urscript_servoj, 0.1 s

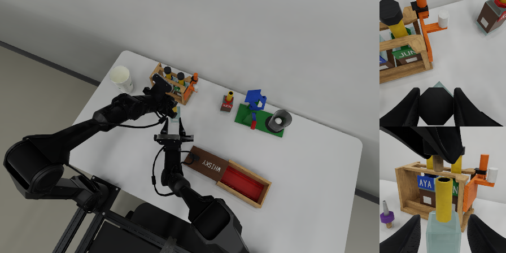R joints 67 139 -81 51 -60 -29, 352 159 114, 91 41 -8, 42 -91 0, 42. L joints -15 90 -57 -8 21 12, 400 190 177, 61 -22 -76, -33 -94 1, 27. Camera 109 -19 869, 31 14 -94, 42 -91 0
servoj([1.1745, 2.4249, -1.4071, 0.8938, -1.0493, -0.5008]) # right
rq_move(148) # right
servoj([-0.2616, 1.5624, -0.9992, -0.1448, 0.3590, 0.2103]) # left
rq_move(185) # left

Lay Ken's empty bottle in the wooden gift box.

servoj([-0.2693, 1.6001, -1.0346, -0.1262, 0.3751, 0.1998]) # left
rq_move(255) # left
